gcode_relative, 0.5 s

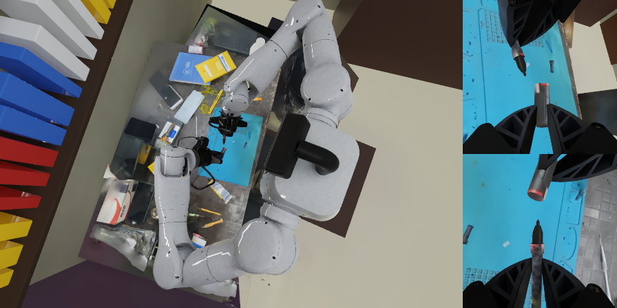R 257 -103 65, 5 35 -94, 93 32 17, 10. L 230 -5 87, -45 -46 -77, -86 0 50, 16. Camera 126 130 1091, 6 -15 -99, -92 -40 0

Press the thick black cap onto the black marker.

T1 G91 G1 X0.3 Y-1.5 Z-0.8 A-0.2 B-0.2 C-0.1 S0.0
T2 G91 G1 X-1.2 Y-1.2 Z-7.7 A2.1 B4.6 C8.4 S0.0
